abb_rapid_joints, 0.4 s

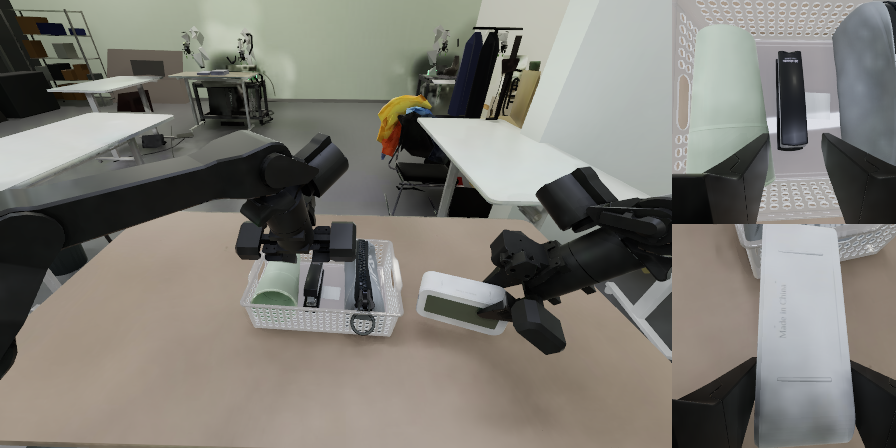R joints 17 91 64 -37 -24 -48, 334 -237 117, 27 50 -82, 93 -36 9, 44. L joints -44 135 133 -66 -13 -37, 417 59 133, 42 -9 -90, -10 -99 6, 33. Camera 33 13 468, 83 -2 -56, -1 -100 1
T_ROB_R: MoveAbsJ [16.7,91.1,64.1,-37.0,-23.5,-48.3], vmax, fine, tool0;
T_ROB_R: g_MoveTo 44.4;
T_ROB_L: MoveAbsJ [-43.8,134.8,132.8,-65.7,-12.8,-36.6], vmax, fine, tool0;
T_ROB_L: g_MoveTo 33.0;

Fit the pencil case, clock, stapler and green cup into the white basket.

T_ROB_R: MoveAbsJ [27.5,88.0,75.9,-53.5,-22.0,-55.4], vmax, fine, tool0;
T_ROB_R: g_MoveTo 22.1;
T_ROB_L: MoveAbsJ [-45.6,124.3,131.9,-73.0,-9.3,-28.9], vmax, fine, tool0;
T_ROB_L: g_MoveTo 72.6;
